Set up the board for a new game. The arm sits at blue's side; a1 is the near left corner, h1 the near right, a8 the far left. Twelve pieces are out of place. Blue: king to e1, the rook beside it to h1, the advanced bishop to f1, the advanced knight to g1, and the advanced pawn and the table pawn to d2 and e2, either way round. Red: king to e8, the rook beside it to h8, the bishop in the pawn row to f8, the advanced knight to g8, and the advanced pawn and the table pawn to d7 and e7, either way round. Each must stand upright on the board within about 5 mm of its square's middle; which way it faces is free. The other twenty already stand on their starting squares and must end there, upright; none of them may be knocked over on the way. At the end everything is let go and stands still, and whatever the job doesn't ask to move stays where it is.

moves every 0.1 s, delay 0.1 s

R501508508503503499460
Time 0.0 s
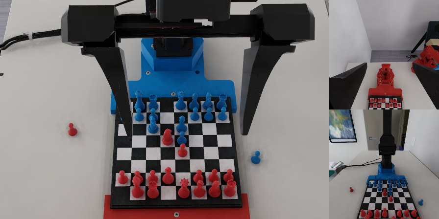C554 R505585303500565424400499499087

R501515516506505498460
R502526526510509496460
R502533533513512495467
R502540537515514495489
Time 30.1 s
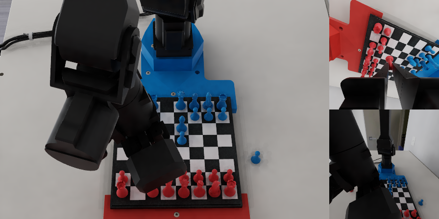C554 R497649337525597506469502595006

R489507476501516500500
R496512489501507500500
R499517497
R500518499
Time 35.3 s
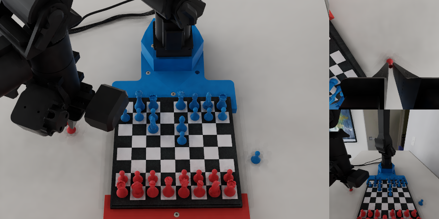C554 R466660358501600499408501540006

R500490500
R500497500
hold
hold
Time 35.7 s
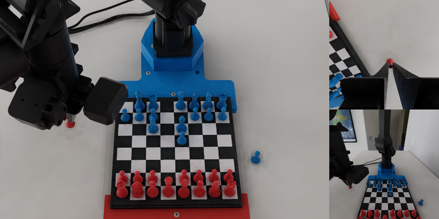C554 R466657358501600499408502540006

R507497499
R514494498
R531494494
R544496491
R554498486500500499500
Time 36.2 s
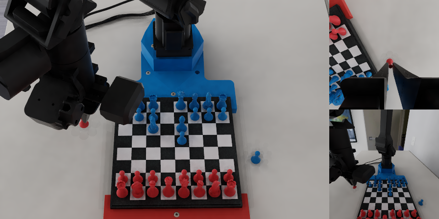C554 R474655356501600499408501539006

R557500482
R555500474499499498500
R552499469
R537499464
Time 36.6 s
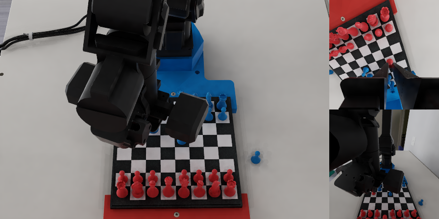C554 R495655347501600499408502539006

R525500462
R510503472
R504507484
R500507495
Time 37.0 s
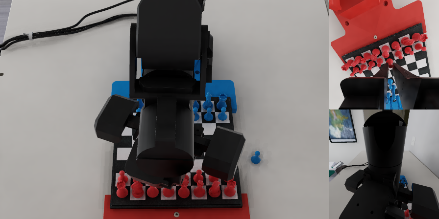C554 R503656335502600499408502539006

R500504498
R500502500500500500506
R500501500501500500506
hold
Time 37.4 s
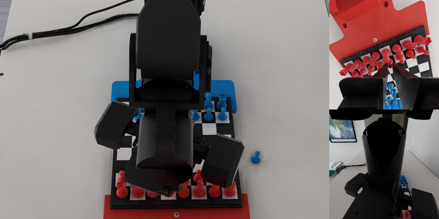C554 R503657334502600499408502539010

hold
hold
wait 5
R499492501
R499485501
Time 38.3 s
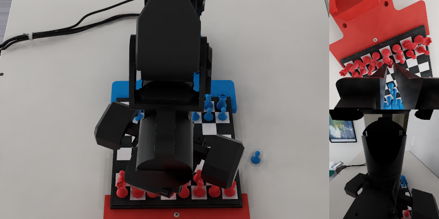C554 R503657334502600499408502539012

R495477512501503499506
R492474524502505499506
R485481543504509498500
R481491555506512497500
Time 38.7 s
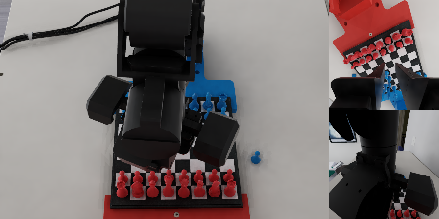C554 R500648341502600501410501544018

R479500558506514496500
R480504556506513497500
R486507540504509498500
R491507526503506498500
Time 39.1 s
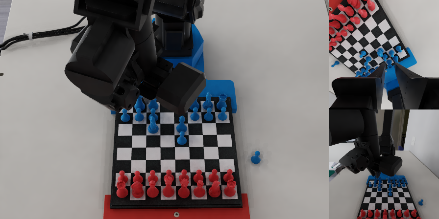C554 R494647362508599508419502559018

R496504511
R499502504
hold
hold
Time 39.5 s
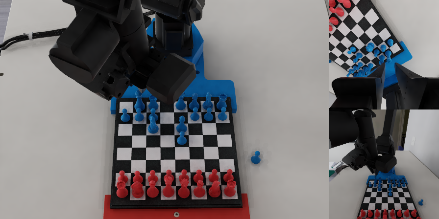C554 R492649367510599509421502562018

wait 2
R501503500
R500505500
R500509500
R500512500
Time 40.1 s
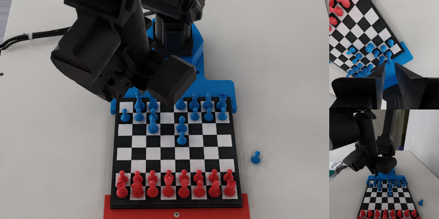C554 R492650367509599509422502562018

R500510500
R500506500
R500502500500500501491
R500501500500500501491
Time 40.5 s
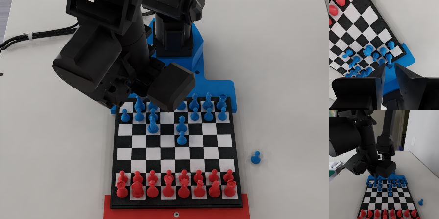C554 R492653367509599509422502562013

hold
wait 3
R500497500
R500494500
R500488500
